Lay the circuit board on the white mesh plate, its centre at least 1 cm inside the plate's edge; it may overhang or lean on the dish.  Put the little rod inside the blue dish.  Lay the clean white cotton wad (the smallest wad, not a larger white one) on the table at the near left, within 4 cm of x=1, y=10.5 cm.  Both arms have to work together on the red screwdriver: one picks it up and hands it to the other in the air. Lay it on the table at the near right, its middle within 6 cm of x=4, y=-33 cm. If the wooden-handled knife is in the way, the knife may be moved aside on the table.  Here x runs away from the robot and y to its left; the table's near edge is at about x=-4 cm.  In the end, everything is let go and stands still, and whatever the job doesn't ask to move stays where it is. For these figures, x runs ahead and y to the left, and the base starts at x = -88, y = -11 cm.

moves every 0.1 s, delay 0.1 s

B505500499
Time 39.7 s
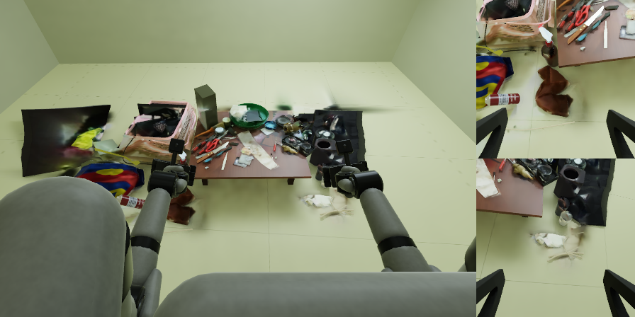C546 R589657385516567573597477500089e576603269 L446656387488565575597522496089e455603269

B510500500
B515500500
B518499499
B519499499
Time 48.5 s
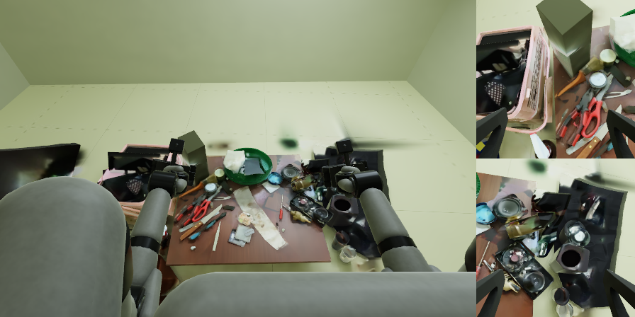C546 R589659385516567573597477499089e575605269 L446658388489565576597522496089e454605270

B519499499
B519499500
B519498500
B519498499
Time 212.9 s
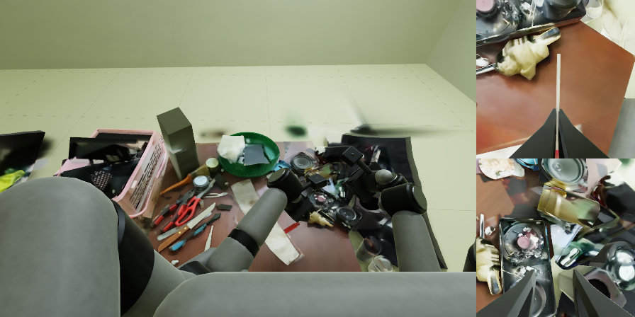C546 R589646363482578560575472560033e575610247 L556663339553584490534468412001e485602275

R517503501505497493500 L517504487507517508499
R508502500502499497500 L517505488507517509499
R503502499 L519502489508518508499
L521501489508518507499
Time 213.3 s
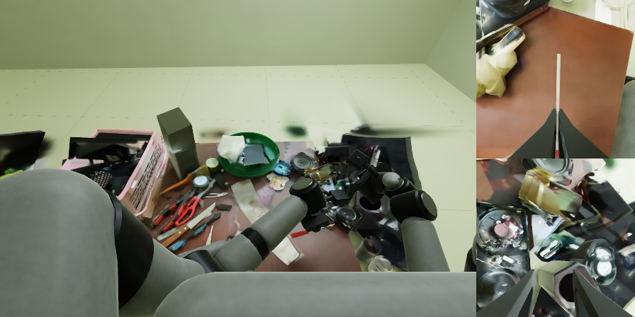C546 R594646364486576564570462560033e577609245 L562666332539591486515479403001e487599278

R500502500 L520504489508517508499
L518511490507515507499
L516514492506513505499
L509510498504508503499
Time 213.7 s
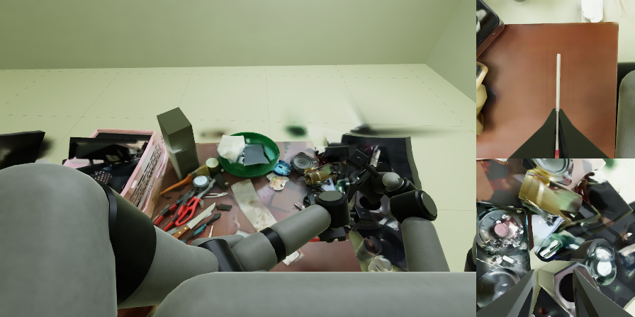C546 R594646364486576563570462560033e577609245 L570669325527595486494487401001e492596281

L505510502503504501499
L503512505503501500499
L502514504
L502512501
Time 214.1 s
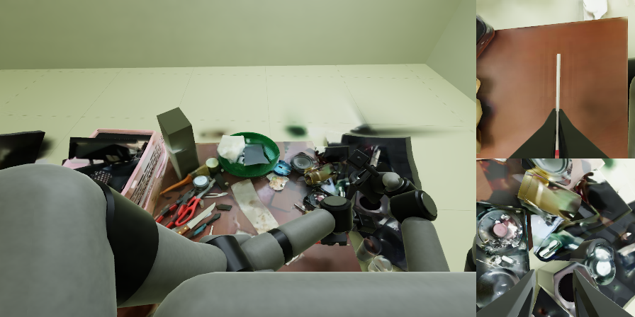C546 R594646364487576564570462560033e577609245 L571674325524596487489489401001e495594282

L502509501
L503506503
L502507503
L502507502
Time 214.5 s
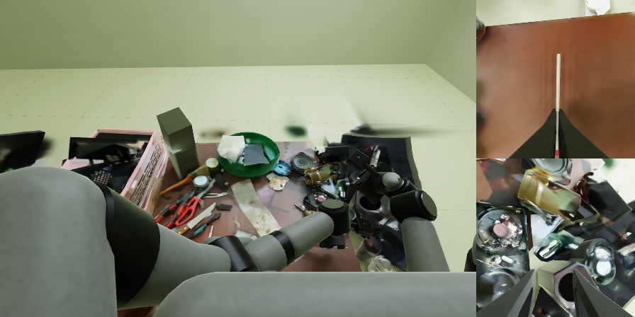C546 R595646364487576564570462560033e577609245 L571677325524596487489489401001e497594282

L502506502
L502506502
L502504503
L502502503
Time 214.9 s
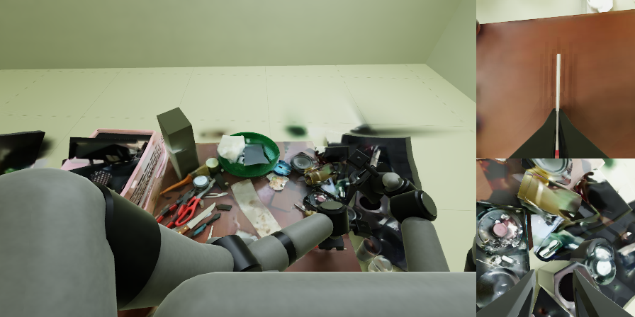C546 R594646364487576564571462560033e577609245 L571680325524596487489489401001e498594282

L502500502
L502500503
L501501502
L501500502
L501500503
L501501502
L501501502
L501501502
L501500502
L501500502
L501501502
L501501502
L501502502
L501504501
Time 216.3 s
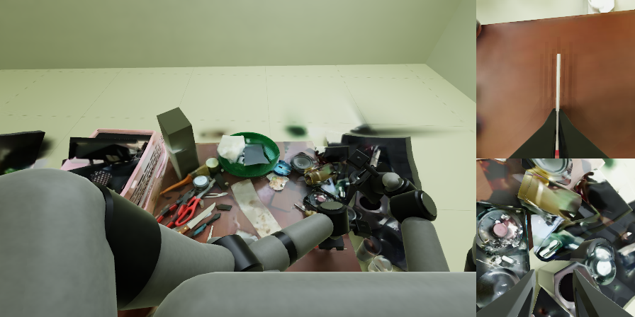C546 R594646364487576564571462560033e577609245 L571680325524596487489490401001e499594282

L501503501501501500525
L501501501501501500525
L501501502501500500519
L500501501
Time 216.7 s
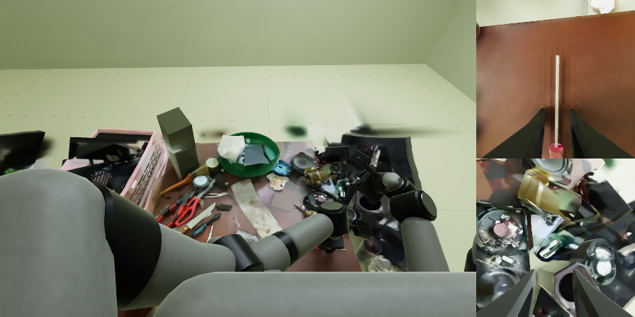C546 R594646364487576564571462560033e577609245 L572681325524596487489490401023e499594282

hold
L499502501
L499502501
L499493501
L499484501
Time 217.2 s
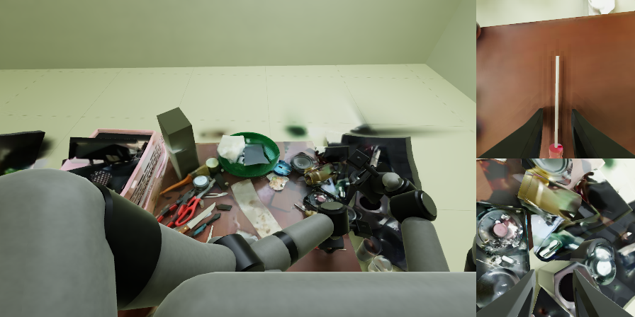C546 R594646364487576564571462560033e577609245 L572680325524596488489490401025e498594282

L493472502500499501520
L485466505500497501520
L475472509500493501512
L467483510500490501500
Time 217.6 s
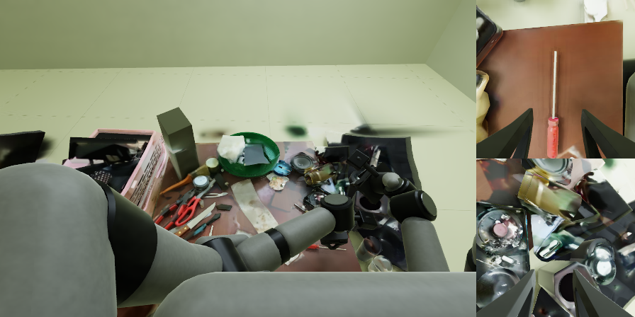C546 R594646364487576564571462560033e577609245 L570668326526596489492491401043e492595282

L466491508499490502500
L466492508499490501500
L467487511500489500500
L468487511500489501500
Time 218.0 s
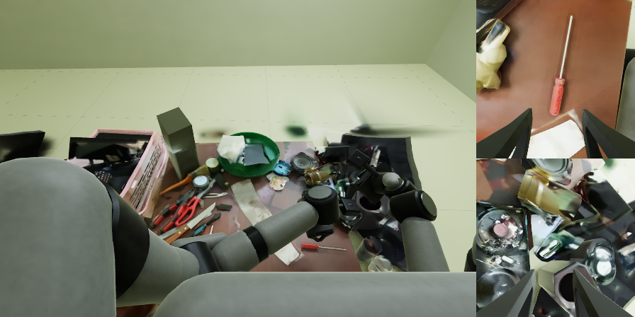C546 R594646364487576564571462560033e577609245 L559663329526596492504490401044e483597281

L472491508499491501500
L477492507500493500500
L480493507500494501500
L484495505499495501500
